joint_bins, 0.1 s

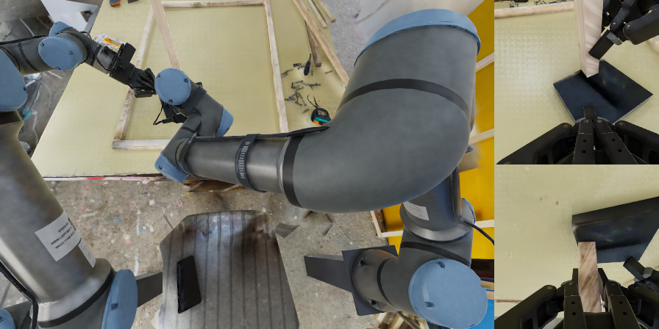R joints -33 -136 -86 -20 61 -141, 649 137 54, 63 11 -77, -18 98 -1, 25. L joints -78 -137 -79 -83 46 124, 678 223 11, -19 -76 -63, -98 20 5, 0. Camera 116 -9 648, 37 -8 -93, -9 -99 5

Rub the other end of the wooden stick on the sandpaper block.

126 131 132 114 136 133 0 128 128 128 128 128 128 0
